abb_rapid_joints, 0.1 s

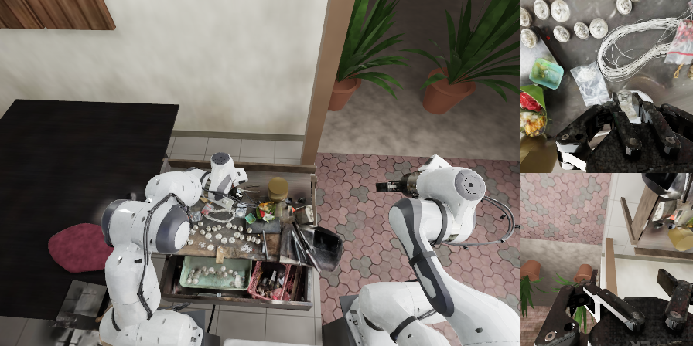R joints -5 -63 -6 -160 -1 126 -11, 349 -429 406, 49 1 -87, 0 100 1, 88. L joints -13 27 -9 -120 6 146 3, 535 144 47, 0 -1 -100, 52 85 -1, 27. Camera -85 38 1240, 54 -3 -84, -9 -100 -2
T_ROB_R: MoveAbsJ [-5.1,-63.2,-6.3,-159.7,-1.0,126.0,-10.8], vmax, fine, tool0;
T_ROB_R: g_MoveTo 87.8;
T_ROB_L: MoveAbsJ [-13.3,26.5,-9.2,-120.4,6.0,146.4,2.6], vmax, fine, tool0;
T_ROB_L: g_MoveTo 27.0;

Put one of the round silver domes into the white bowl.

T_ROB_L: MoveAbsJ [-13.1,29.5,-9.1,-115.6,6.6,144.6,4.7], vmax, fine, tool0;
T_ROB_L: g_MoveTo 16.7;
